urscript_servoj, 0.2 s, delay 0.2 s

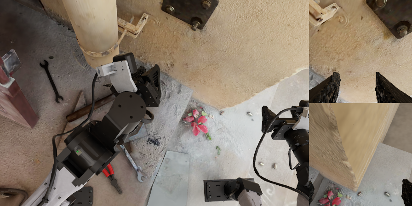R joints -19 50 64 -49 -16 -10, 268 -359 294, 83 0 -56, -1 -100 -2, 94. L joints -44 82 97 -35 -15 -50, 342 47 408, 83 -44 -34, -12 -74 66, 40. Camera 149 112 948, 21 -13 -97, -2 -99 13
servoj([-0.3352, 0.8736, 1.1158, -0.8623, -0.2774, -0.1830]) # right
rq_move(0) # right
servoj([-0.7746, 1.4393, 1.6872, -0.6040, -0.2652, -0.8791]) # left
rq_move(146) # left

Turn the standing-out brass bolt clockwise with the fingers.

servoj([-0.8244, 1.5181, 1.6238, -0.2173, -0.3571, -0.9369]) # left
rq_move(150) # left
